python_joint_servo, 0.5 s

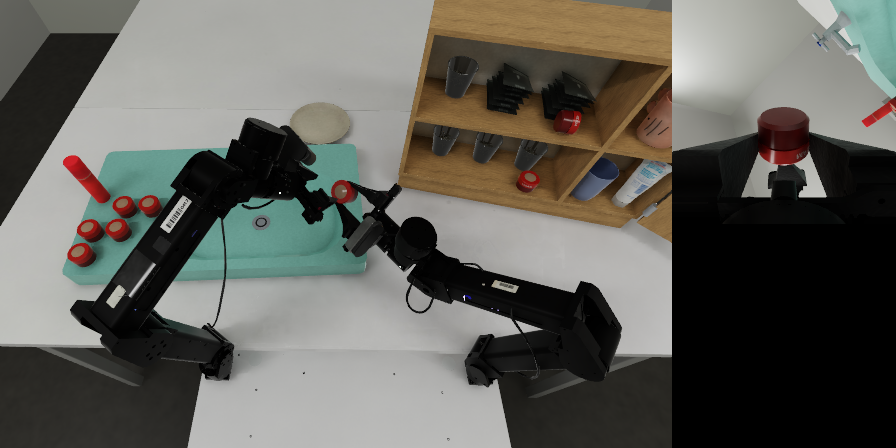R joints 52 74 42 39 10 -47, 277 15 225, 73 68 13, -42 58 -70, 46. L joints -34 78 99 -64 16 14, 250 61 275, 42 -64 -65, 83 55 -1, 68. Camera -193 29 837, 54 1 -84, 1 -100 0
right.servo_j([0.899, 1.298, 0.729, 0.677, 0.171, -0.812])
right.gripper.move(0.046)
left.servo_j([-0.588, 1.368, 1.722, -1.109, 0.285, 0.237])
left.gripper.move(0.068)

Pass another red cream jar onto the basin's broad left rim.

right.servo_j([0.895, 1.295, 0.734, 0.692, 0.159, -0.801])
right.gripper.move(0.035)
left.servo_j([-0.588, 1.368, 1.722, -1.103, 0.286, 0.237])
